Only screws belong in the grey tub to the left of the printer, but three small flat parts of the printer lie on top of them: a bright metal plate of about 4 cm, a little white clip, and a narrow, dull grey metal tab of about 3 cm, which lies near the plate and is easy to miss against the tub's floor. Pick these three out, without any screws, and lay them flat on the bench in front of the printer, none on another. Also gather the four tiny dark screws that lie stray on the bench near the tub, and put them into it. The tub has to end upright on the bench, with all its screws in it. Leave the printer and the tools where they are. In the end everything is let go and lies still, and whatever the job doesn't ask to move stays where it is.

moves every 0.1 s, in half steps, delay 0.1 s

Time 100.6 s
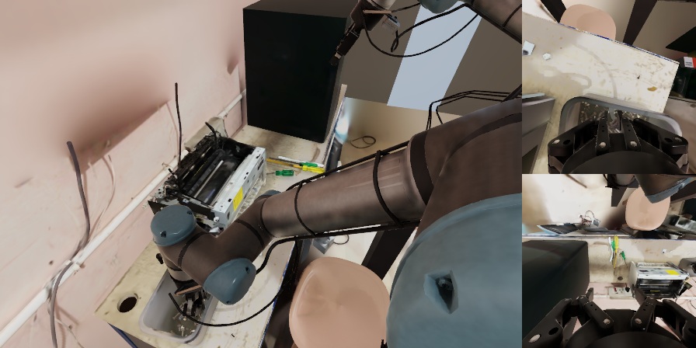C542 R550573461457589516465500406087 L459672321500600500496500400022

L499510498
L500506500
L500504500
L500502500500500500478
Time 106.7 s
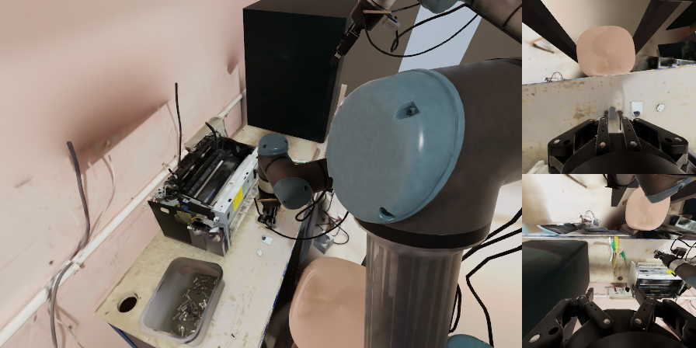C542 R550573461457589516465500406087 L504676385500600500455500411022

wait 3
L498482501
L498466501
L495424487500504500500
L491386476500506500500
L478370434500508500500
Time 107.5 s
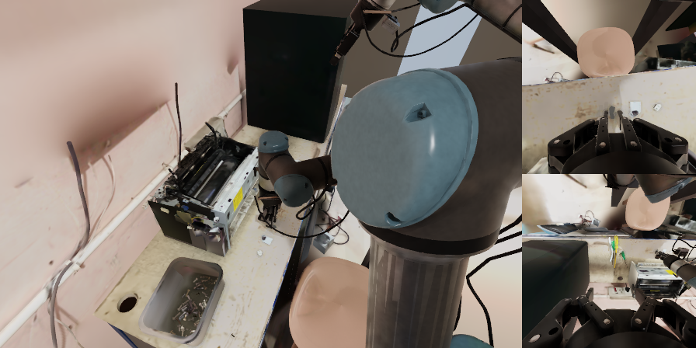C542 R550573461457589516465500406087 L504671384500600500454500411022

L466364395500510500500
L453392353500510500500
L446422322500510500500
L441454302500510500500
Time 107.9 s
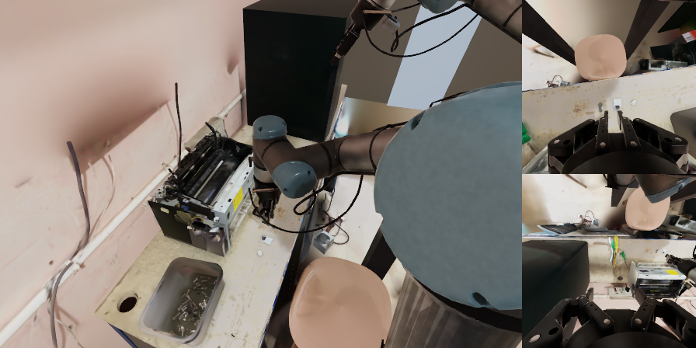C542 R550573461457589516465500406087 L499655371500600500451500413022

L439476292500508500500
L437488287500508500500
L438496284500508500500
L438502284500508500500
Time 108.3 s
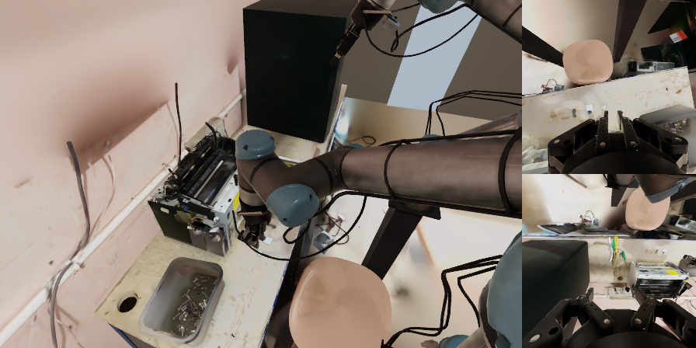C542 R550573461457589516465500406087 L492652346500600500448500415022

L438508284500508500500
L441532292500510500500
L441556298500510500500
L452596334500510500500
